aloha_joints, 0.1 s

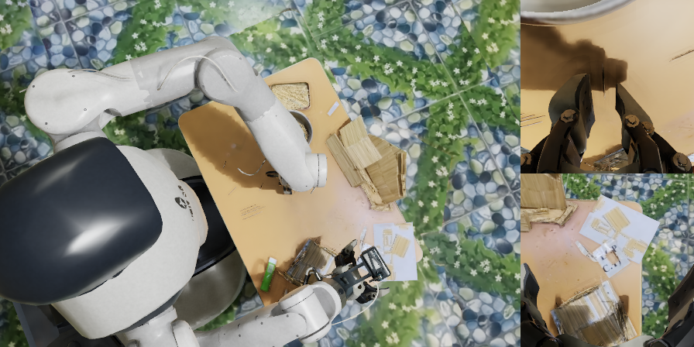R joints -99 -77 95 -126 -76 -4 66, 453 -254 169, 79 10 -60, 13 -99 0, 126. L joints 6 -92 39 -70 -159 31 39, 380 2 18, 0 1 -100, 93 -36 0, 20. Camera 227 -128 1431, 5 14 -99, 92 -38 0
[0.110, -1.611, 0.676, -1.224, -2.768, 0.541, 0.678, 0.16, -1.736, -1.350, 1.660, -2.207, -1.328, -0.064, 1.155, 1.00]

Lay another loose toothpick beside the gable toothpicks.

[0.115, -1.612, 0.677, -1.223, -2.765, 0.538, 0.677, 0.07, -1.736, -1.350, 1.660, -2.207, -1.328, -0.064, 1.155, 1.00]
